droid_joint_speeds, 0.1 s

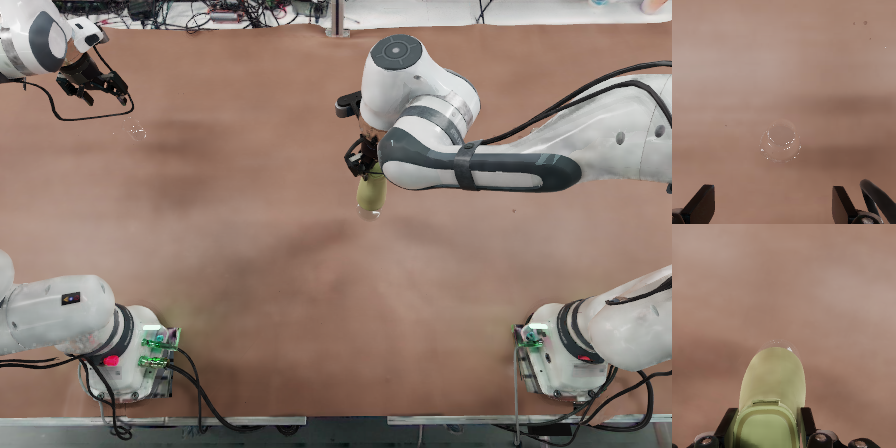R joints 28 3 27 -119 -2 122 36, 319 -71 265, -1 -1 -100, 35 -94 0, 44. L joints 12 14 -4 -118 0 133 7, 575 615 170, 0 0 -100, 1 -100 0, 81. Camera -87 14 1043, 34 0 -94, 0 -100 0

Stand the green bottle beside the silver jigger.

[-0.12, -0.16, -0.10, -0.19, 0.11, 0.07, -0.23, 0.96, 0.00, 0.00, 0.00, 0.00, 0.00, 0.00, 0.00, 0.05]
